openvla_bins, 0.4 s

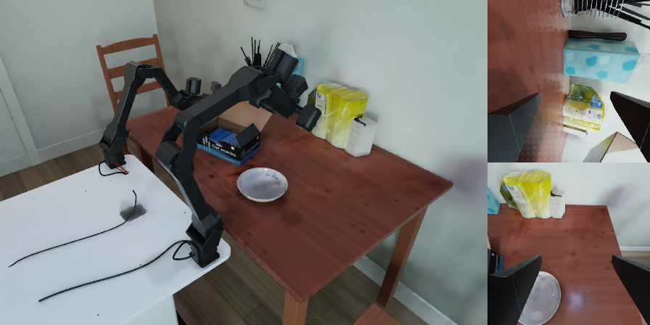R 163 -125 1014, 60 26 75, 62 43 -65, 86. L -71 -267 1639, 89 -1 45, 19 -90 -40, 86. Camera 808, 0 -82 -57

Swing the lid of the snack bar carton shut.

128 128 128 128 128 128 255 135 130 123 128 131 130 122
